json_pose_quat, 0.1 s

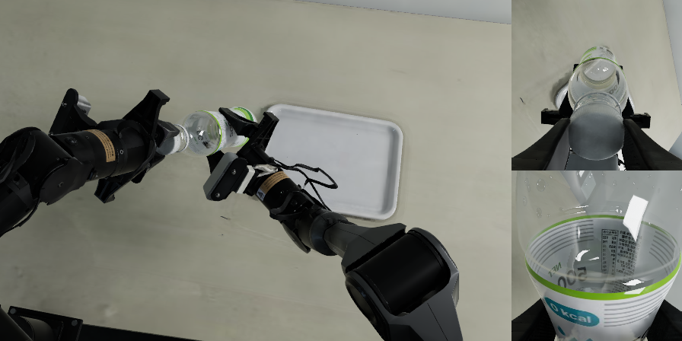R 371 66 139, 65 74 -17, 64 -42 64, 58. L 286 121 261, 53 -33 -78, 66 -41 62, 39. Camera 5 -55 953, 35 6 -93, 16 -99 0
{"right": {"position": [0.371, 0.066, 0.139], "rotation": [0.047, -0.545, -0.535, -0.644], "gripper": 0.058}, "left": {"position": [0.286, 0.121, 0.261], "rotation": [0.288, 0.826, 0.458, 0.159], "gripper": 0.039}}

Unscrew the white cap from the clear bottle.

{"right": {"position": [0.371, 0.063, 0.138], "rotation": [0.049, -0.550, -0.529, -0.645], "gripper": 0.019}, "left": {"position": [0.285, 0.122, 0.263], "rotation": [0.287, 0.830, 0.451, 0.159], "gripper": 0.000}}
